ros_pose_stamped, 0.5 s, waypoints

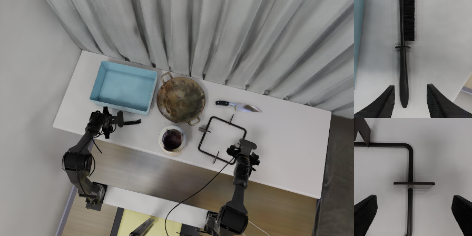R 363 -361 101, 55 -10 -83, -16 -99 1, 91. L 343 335 58, 13 5 -99, -94 -32 -14, 38. Camera 77 -96 1484, 26 7 -96, 24 -97 0
right_pose: {position: {x: 0.3635, y: -0.3607, z: 0.1005}, orientation: {x: 0.954, y: -0.077, z: 0.288, w: 0.027}}
right_gripper: {position: 0.0909}
left_pose: {position: {x: 0.3431, y: 0.3353, z: 0.0581}, orientation: {x: -0.813, y: 0.578, z: -0.038, w: 0.060}}
left_gripper: {position: 0.0377}

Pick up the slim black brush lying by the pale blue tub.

right_pose: {position: {x: 0.3632, y: -0.3606, z: 0.1003}, orientation: {x: 0.954, y: -0.077, z: 0.288, w: 0.027}}
right_gripper: {position: 0.0898}
left_pose: {position: {x: 0.3465, y: 0.3663, z: 0.0357}, orientation: {x: -0.808, y: 0.585, z: -0.038, w: 0.059}}
left_gripper: {position: 0.0210}
